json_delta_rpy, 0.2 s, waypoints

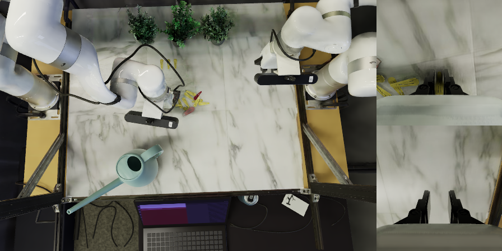R 31 -304 126, 0 0 -100, -1 -100 0, 25. L -55 85 16, 0 0 -100, 19 98 0, 11. Camera -310 -8 967, 17 -1 -98, -4 -100 0

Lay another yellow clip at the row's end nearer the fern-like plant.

{"right": {"position": {"x": -0.1, "y": 0.0, "z": 0.0}, "grip": 0.27}, "left": {"position": {"x": 2.9, "y": -0.1, "z": 15.3}, "rotation": {"roll": -0.2, "pitch": 0.0, "yaw": 0.0}, "grip": 0.00}}
